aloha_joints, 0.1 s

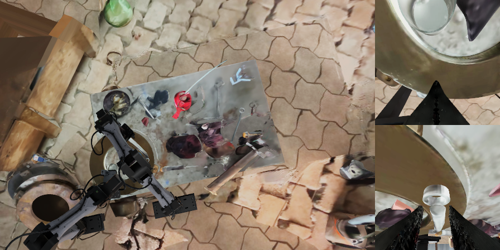R joints 26 137 115 -84 6 -8, 362 -74 38, -21 -22 -95, 57 -82 6, 44. L joints -56 83 44 -47 -6 -47, 143 44 36, 12 -1 -99, -18 -98 -2, 0. Camera 117 -317 1457, 18 -4 -98, -21 -98 0
[-0.984, 1.456, 0.772, -0.812, -0.099, -0.814, 0.00, 0.447, 2.385, 2.004, -1.468, 0.108, -0.143, 0.47]

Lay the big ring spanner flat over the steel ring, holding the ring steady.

[-0.985, 1.454, 0.768, -0.784, -0.106, -0.814, 0.00, 0.445, 2.296, 1.988, -1.487, 0.107, -0.145, 0.48]
